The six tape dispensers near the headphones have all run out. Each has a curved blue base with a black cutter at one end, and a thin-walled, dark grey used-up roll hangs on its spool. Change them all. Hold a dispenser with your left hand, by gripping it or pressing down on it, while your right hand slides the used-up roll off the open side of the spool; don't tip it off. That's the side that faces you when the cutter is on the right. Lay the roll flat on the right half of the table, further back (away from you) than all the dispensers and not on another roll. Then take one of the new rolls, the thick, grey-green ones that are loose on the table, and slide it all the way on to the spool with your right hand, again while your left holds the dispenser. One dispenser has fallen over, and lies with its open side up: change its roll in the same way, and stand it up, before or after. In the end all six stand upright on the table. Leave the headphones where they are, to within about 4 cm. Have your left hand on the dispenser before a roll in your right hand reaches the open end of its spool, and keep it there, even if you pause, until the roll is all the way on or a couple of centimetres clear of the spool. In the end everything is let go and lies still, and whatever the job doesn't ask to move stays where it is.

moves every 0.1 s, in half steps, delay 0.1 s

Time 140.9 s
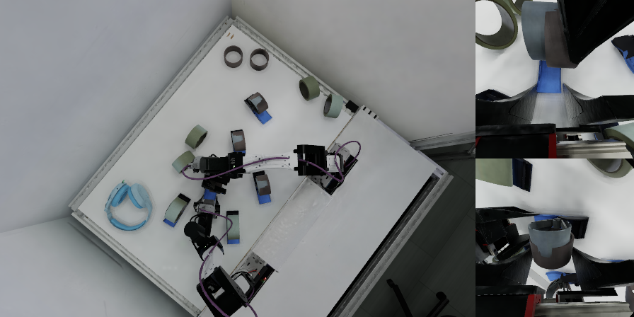C586 R482780244457584467515542589082 L472790232510540591599500489055

R572448493505502503500
R555424504508506507500
R537398514511508514500
R539390520511510514500
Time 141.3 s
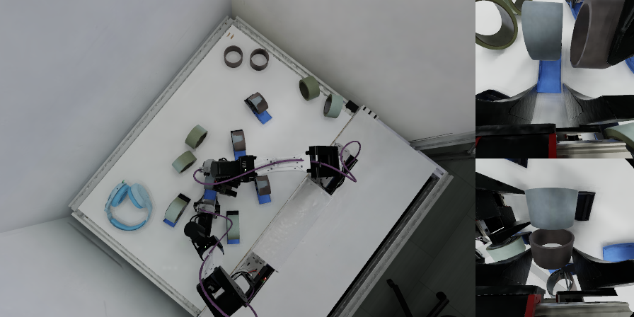C586 R492777242458585469515540590082 L472790232511539591599500489055

R549386548517518512500
R558386574522526511500
R550402593522532508500
R537418603522534508500
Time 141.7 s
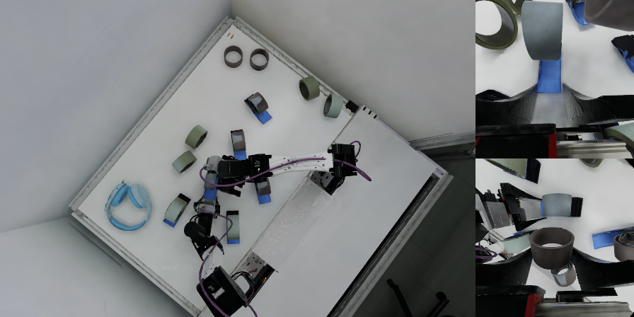C586 R494761246448582478517535592082 L472790232511539591599500489055

R527436609521534506500
R521458583517526502500
R509466581515524503500
R496470583517522505500
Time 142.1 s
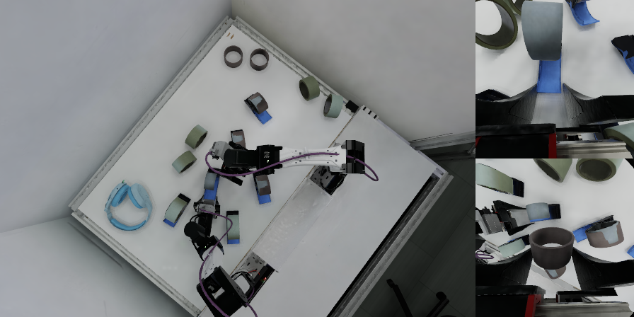C586 R496755259444583493529528592082 L472790232510540591599500489055

R484476598518526506500
R487482583515522503500
R481488582517520505500
R477484583518520509500
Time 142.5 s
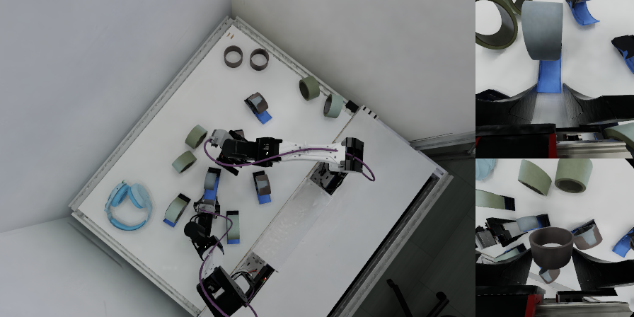C586 R493754270443582504538523589082 L472790232510540591599500489055

R467474596521522514500
R471470585519518513500
R468472588521518516500
R466476589521518516500
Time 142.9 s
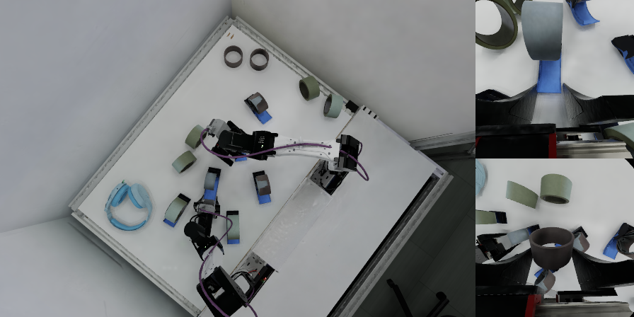C586 R489755280442580514546518587082 L472790232510540591599500489055

R462480600524520517500
R470480586520516515500
R471482588521518516500
R472482592522518518500
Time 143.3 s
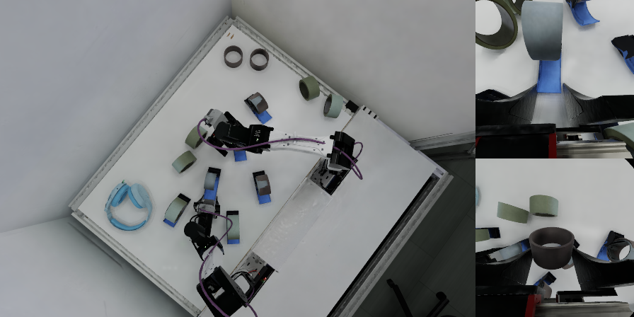C586 R485756291440576524552514584082 L472790231510540591599500489055

R468484603525520518500
R478488587521518514500
R483492591523520512500
R485492592524520514500
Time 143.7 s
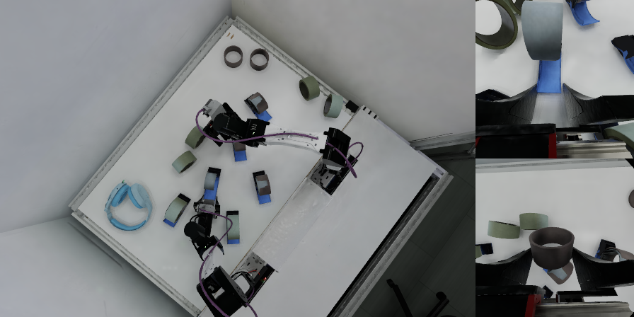C586 R481759302439571534558511580082 L472790231510540591599500489055

R483494606527522517500
R492496592521518514500
R497504592522520511500
R497508592522520511500
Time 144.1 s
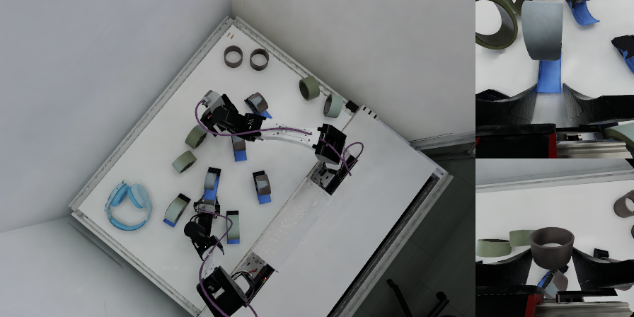C586 R477760313438565545564508576082 L472790231510540591599500489055

R495510602524522511500
R501508587519520508500
R503508590519522508500
R503502593520522509500
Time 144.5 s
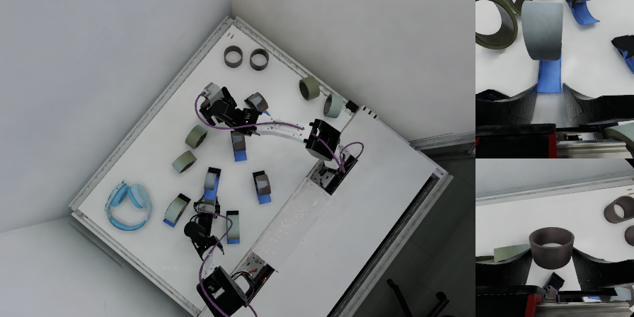C586 R476765324441560554570505571082 L472790231510540591599500489055

R496500603524524511500
R499494588520520509500
R497488592522522511500
R490478596524522514500
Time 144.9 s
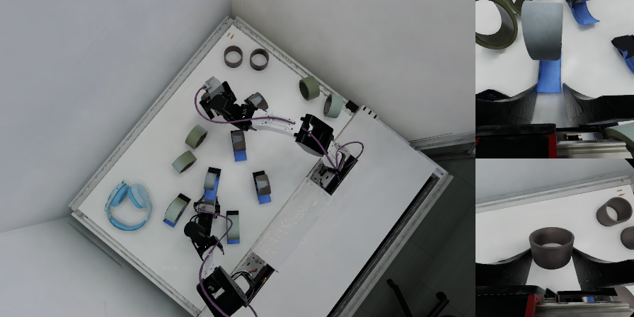C586 R476773335445556562576502565082 L472790231510540591599500489055

R483472609527524517500
R490472593521520514500
R497480592520522512500
R498480587522522511500
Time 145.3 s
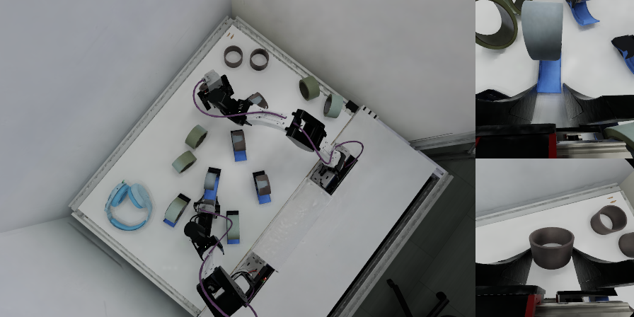C586 R473776346449550570581500559082 L472790231510540591599500489055

R491478587524522514500
R494482582523522512500
R503478567518518509500
R505472557518518509500
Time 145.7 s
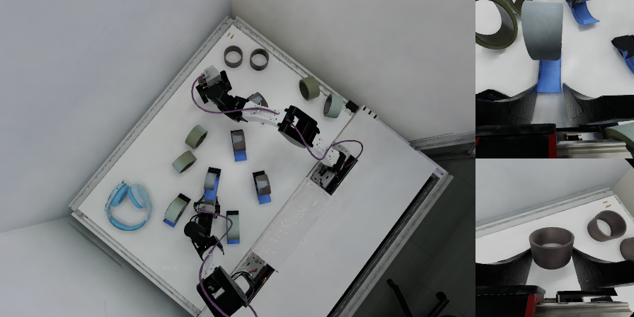C586 R471780354453543577585499553082 L472790231510540591599500489055

R505468547516516510500
R502468544517516512500
R504474540516514510500
R507476538515514509500
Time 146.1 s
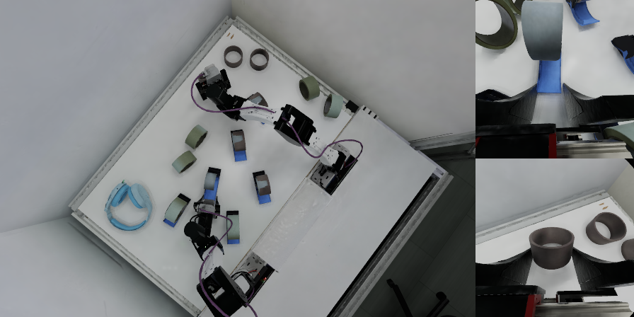C586 R470782358456539581587499548082 L472790231510540591599500489055

R507474538513514507500
R507472538513512507500
R506468536512512508500
R508466532511510507500
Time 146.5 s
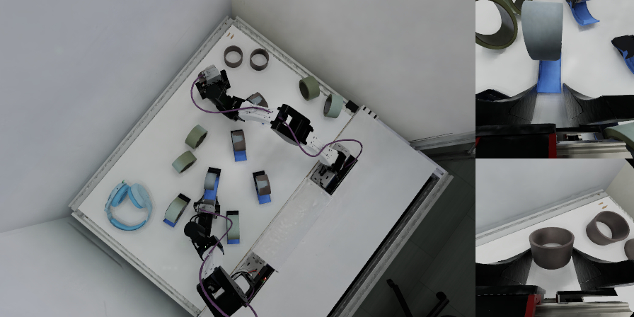C586 R470785360458536583589499546082 L472790231510540591599500489055

R508464529511510507500
R510460528509508505500
R510460525509508505500
R510462525508506504500
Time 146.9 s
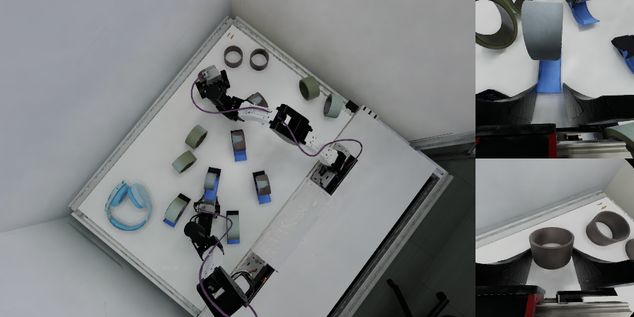C586 R470785361458535584590499544082 L472790231510540591599500489055

R509464524508506504500
R509466521505506503500
R505470516505504503500
R502474509
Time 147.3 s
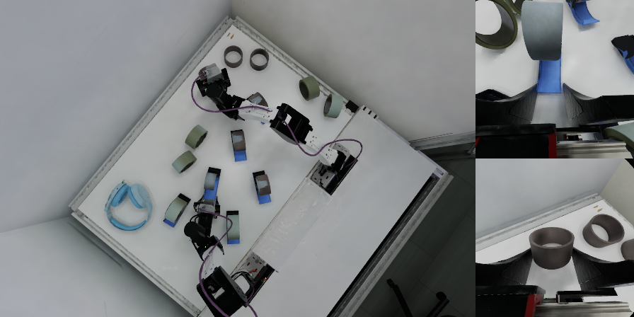C586 R471783363460533586591499542082 L472790231510540591599500489055

R498480501
R497482497
R497484497
R497484497
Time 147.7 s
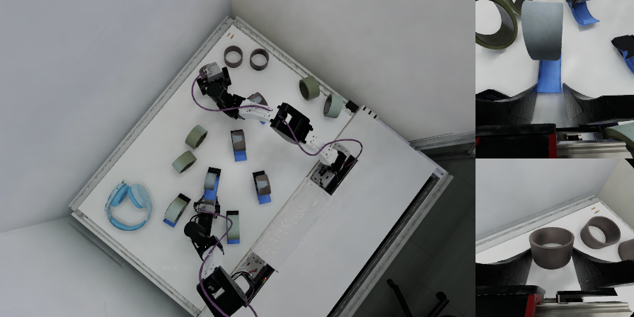C586 R471783364461532586591498542082 L472790231510540591599500489055

R497484497
R497486497
R497488497
R497496497
R499504496
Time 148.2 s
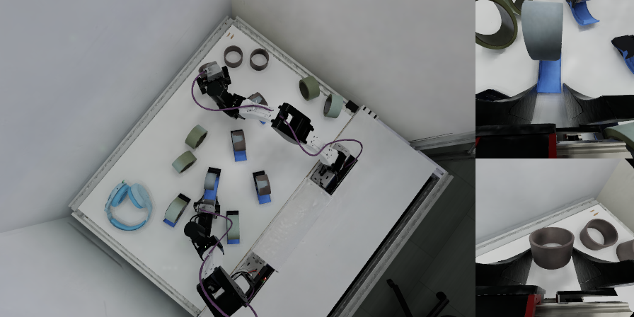C586 R471780364461530587591499542082 L472790231511540591599500489055

R499510496
R499510496
R500510497
R502508499
R502508499
R500508497
R500508497
R502522496
R503534495
R505544491
R505550491
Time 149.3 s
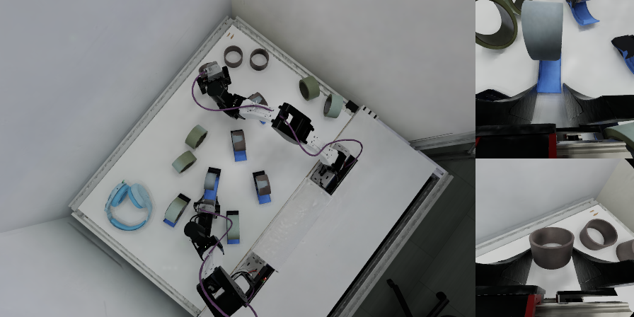C586 R471780364460530587591500542082 L472790231511540591599500489055

R504546492
R502546490
R504550486
R505556483
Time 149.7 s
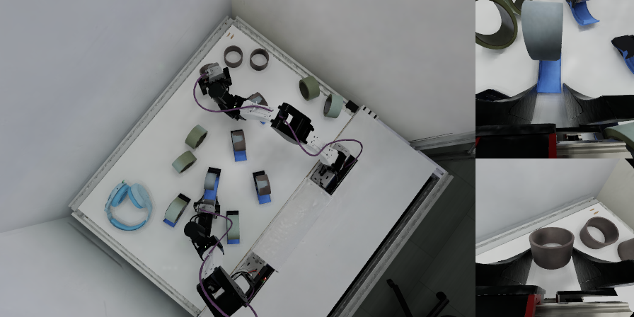C586 R472782364460529587591500542082 L472790231511540591599500489055

R506558482496502495509
R506556485
R507556487
R511558488
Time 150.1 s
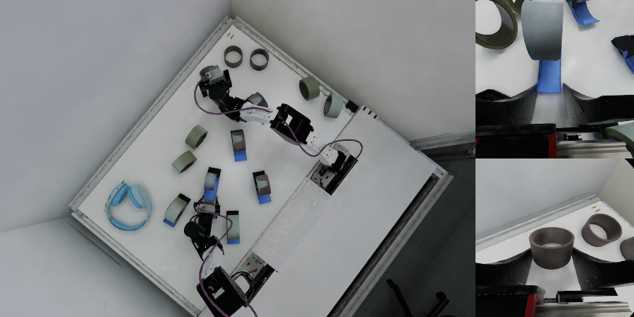C586 R472783362459529587591500542082 L472790231511540591599500489055

R511556491
R508552494
R506548495
R506548495
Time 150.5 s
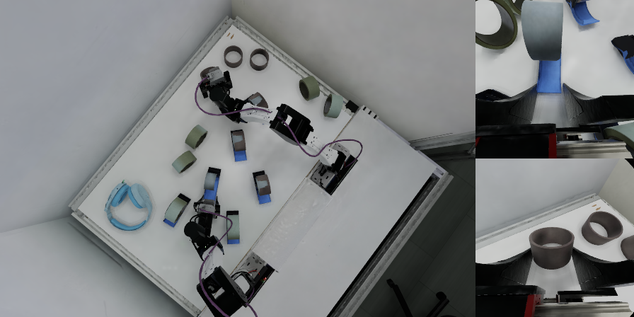C586 R472785361460529587591500542083 L472790231511540591599500489055

R506544495
R506532495
R506530495496500495500
R506526495495498494500
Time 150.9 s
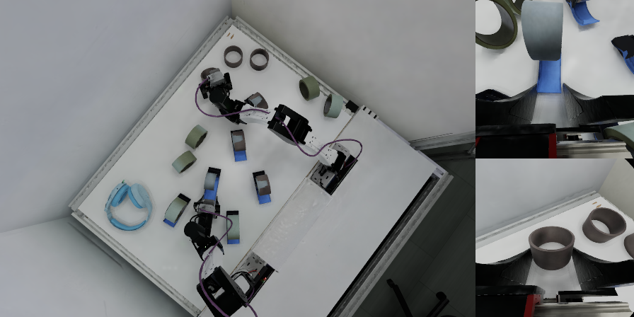C586 R472787361461528588591501541083 L472790231511540591599500489055

R506524495495498494500
R505520496495498494500
R505516496498498494500
R505516496498498494500
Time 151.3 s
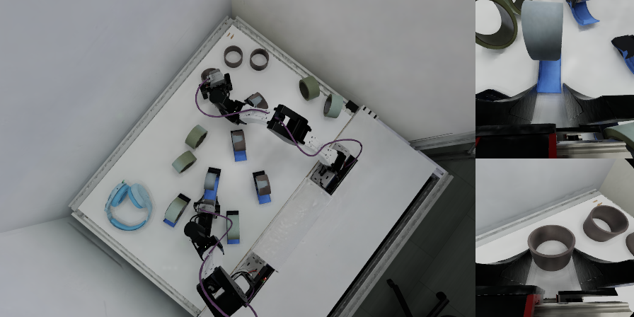C586 R472788361461528588592502540083 L472790231511540591599500489055

R505514496498498494500
R504512499498498494500
R503510497
R503508497
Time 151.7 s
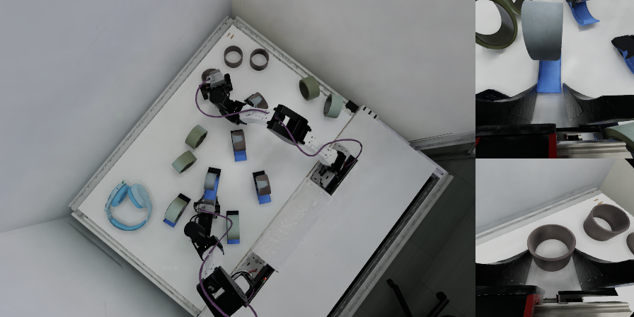C586 R473789361461529587591501541083 L472790231511540591599500489055

R500506497
hold
hold
hold
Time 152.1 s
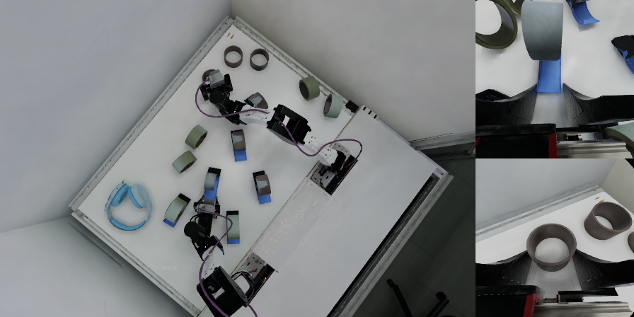C586 R473790360461531587591500541083 L472790231511540591599500489055

R500494503
R500492503
R500490503
R498490501
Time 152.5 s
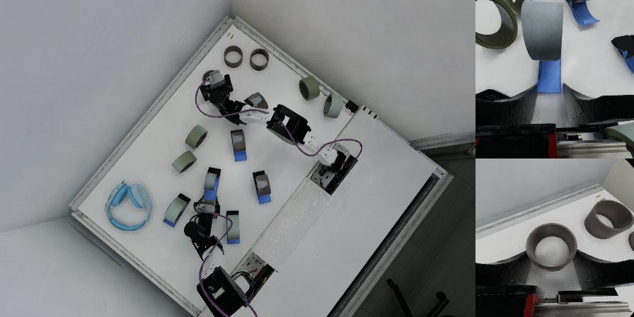C586 R473791360461532586591499542083 L472790231511540591599500489055

R498490501
R500490503
R500490503
R500490503
R498492501
R498492501
R500458500504500505514
R500424497505500509509
R500392497506500511507
R496360495509500514500
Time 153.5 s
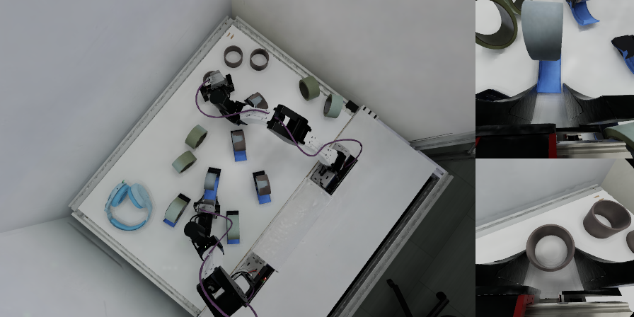C586 R474791360461532586591498541091 L472790231511540591599500489055

R494334489513498513500
R492350491511500514500
R498354481512498508500
R510390458516494495500
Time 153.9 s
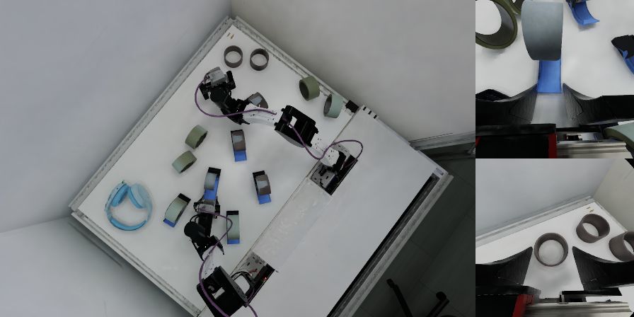C586 R475777358460530587590497543091 L472790231511540591599500489055

R525418436520490481500
R521432447520492486500
R512430442521492488500
R508422440523492494500
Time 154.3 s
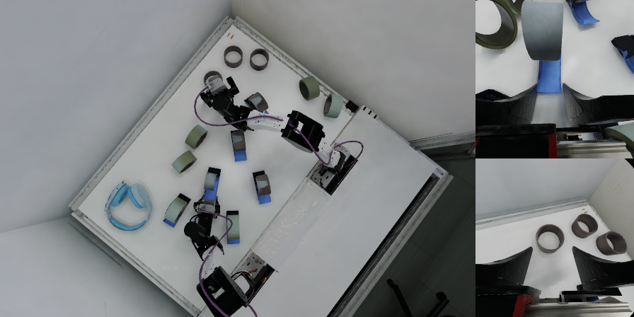C586 R479774349459532585586482548091 L472790231511540591599500489055

R512422439522492495500
R507406432522490498500
R496392428523490500500
R496388428521492501500
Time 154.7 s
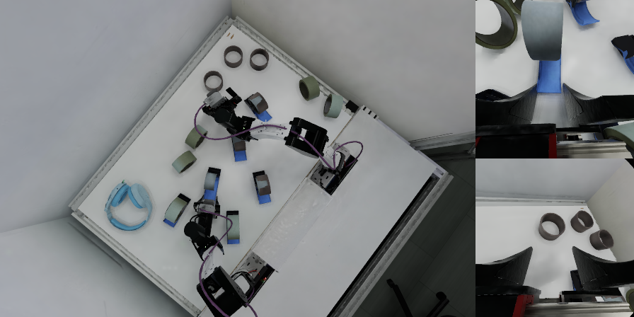C586 R482773338457533584578467553091 L472790231511540591599500489055

R499390426519492498460
R505398424518492493460
R510408427515492490469
R512420423517492489500
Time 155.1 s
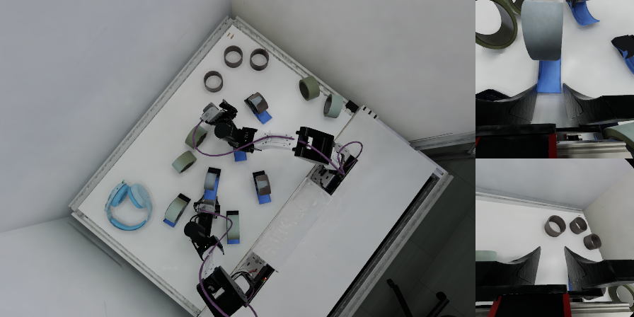C586 R481764325452529583571457556052 L472790231511540591599500489055

R511428419516492487500
R513434420516492487500
R505460427514490486500
R501484438513492487500
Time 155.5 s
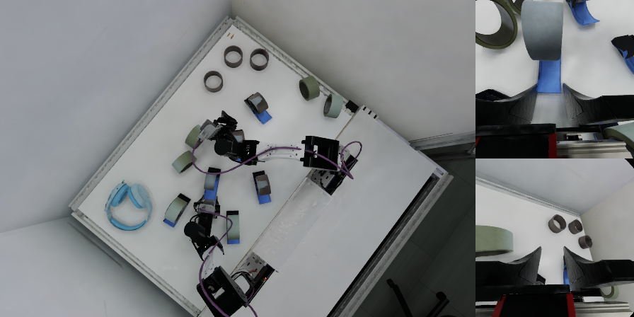C586 R481759311449529581561446558050 L472790231511540591599500489055

R497506446511492486500
R493520447510492484500
R481538448511490488500
R474548452510490490500
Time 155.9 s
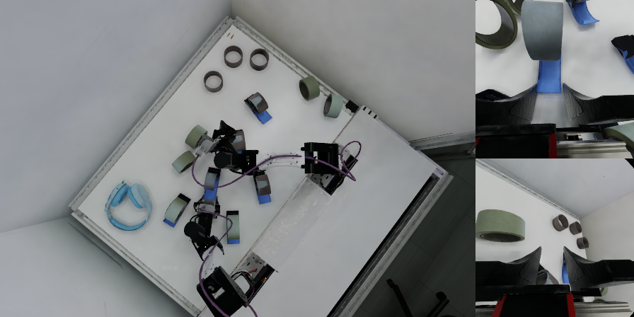C586 R480761302446530578550437559050 L472790231511540591599500489055

R470544460509492495500
R468526470508494504500
R471500480506498511500
R467486488507498518500
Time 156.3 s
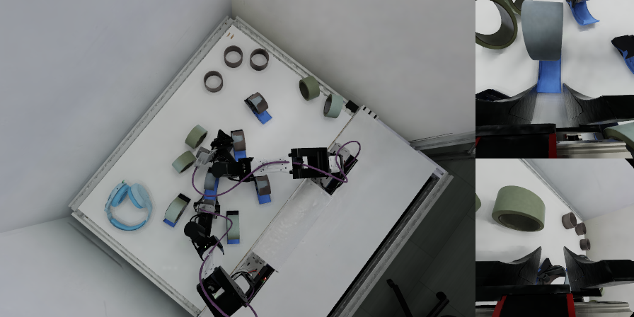C586 R478773295444534576537428559050 L472790231511540591599500489055

R465482495504498520500
R463482496505498522500
R465486495504500520500
R465486495502500519500
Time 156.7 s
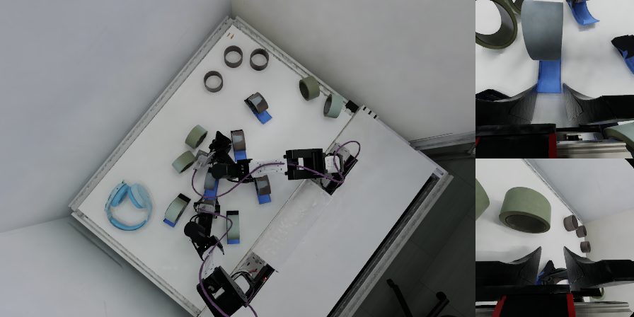C586 R476775294442531576536427558050 L472790231511540591599500489055

R467484494501498520500
R464478493502498522500
R462474492500498523500
R465472492499498521500
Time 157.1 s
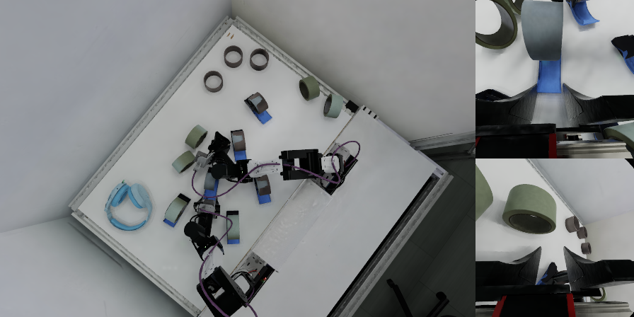C586 R475778294442530575535425556050 L472790231511540591599500489055

R470470491498500523500
R471464493496500521500
R471464493496500521500
R472464491496500521500
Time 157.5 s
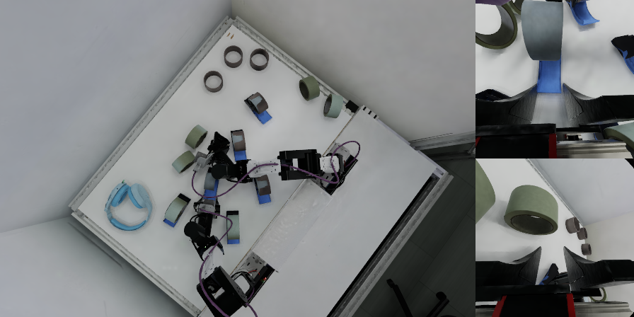C586 R474779294441529575535425556050 L472790231511540591599500489055

R472466491496500521500
R477468493497500518500
R483480495497500513500
R494490499498502507500
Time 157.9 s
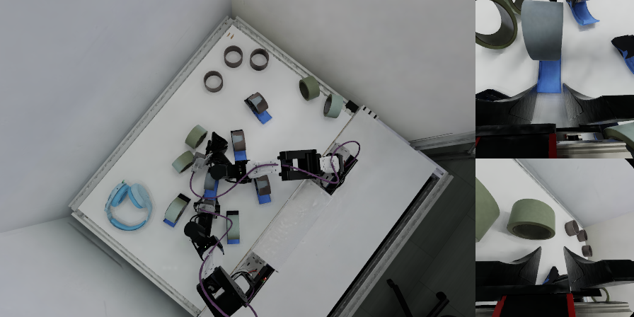C586 R471775293439525575539427556050 L472790231511540591599500489055

hold
hold
hold
hold
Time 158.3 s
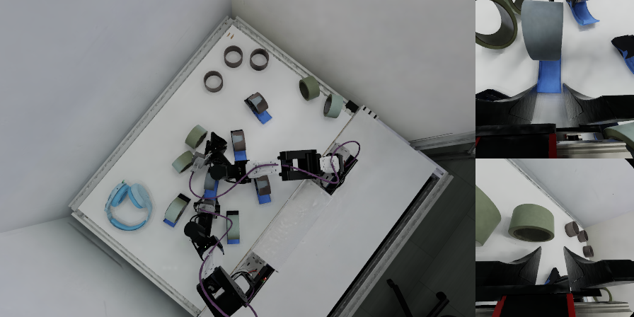C586 R471774293438525575541429557050 L472790231511540591599500489055

R487504513
R473506527500498500500
R461508537
R460516546
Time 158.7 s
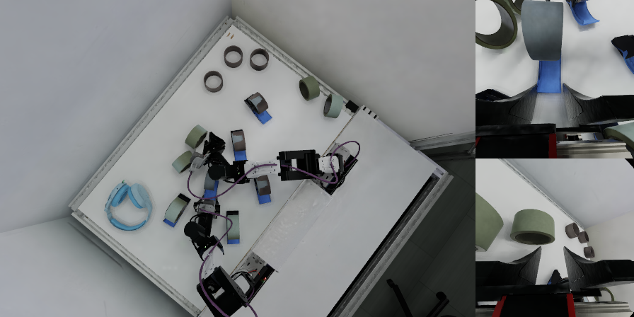C586 R468773294438523575543430557050 L472790231511540591599500489055

R472516538503496495500
R483512524502494493500
R493510508502494493500
R494504502501494494500
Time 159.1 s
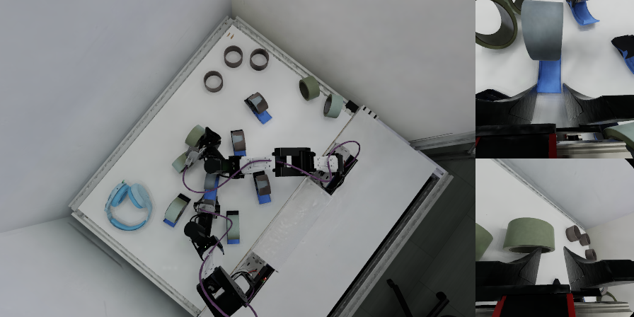C586 R464775299439523576544431557050 L472790231511540591599500489055

R494504502502494496500
R494504502502494496500
R497504503502496496486
R498504504502498496486
